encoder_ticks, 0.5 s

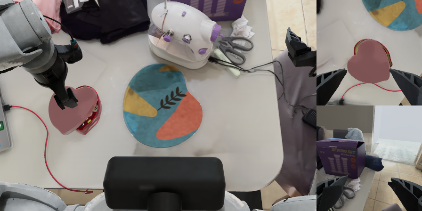R joints -95 -79 123 -127 0 48 48, 461 -307 198, 92 25 -29, 27 -96 2, 79. L joints 114 62 -92 -116 -93 30 -31, 342 254 128, 1 -5 -100, -87 -50 2, 79. Camera -7 -17 886, 38 6 -92, 3 -100 -5
968,1154,3442,601,2049,2590,2592,79,3348,2751,996,723,992,2390,1701,79

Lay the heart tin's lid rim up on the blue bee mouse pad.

968,1154,3442,601,2049,2590,2592,79,3461,2719,948,752,951,2335,1768,79
